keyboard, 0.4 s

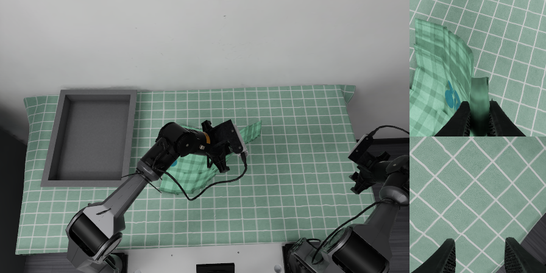R 467 876 238, 1 97 25, 67 -19 72, 36. L 68 771 279, 57 80 19, 33 -1 -94, 11. Camera 1046, 0 93 38, 100 0 0

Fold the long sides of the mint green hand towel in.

R> x1 L> d35 f33 s5 k1 e3 j3 x11
